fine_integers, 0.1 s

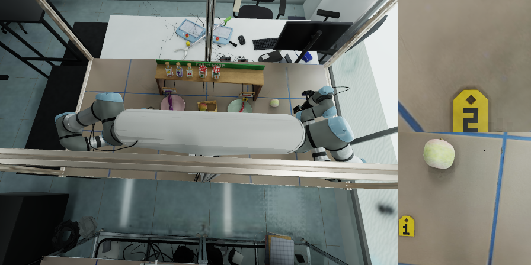R 354 -744 226, -5 3 -100, 10 -99 -4, 88. L 259 458 32, 0 0 -100, 76 -64 0, 62. Camera -233 23 1540, 29 2 -96, 4 -100 -1
35395,-74447,22584,-31012,-1544,746,8760,25851,45767,3207,-28456,-13232,28,6190

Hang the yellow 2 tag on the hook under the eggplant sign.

35399,-74444,22586,-31012,-1545,745,8760,26235,46348,2201,-28475,-13230,25,6210
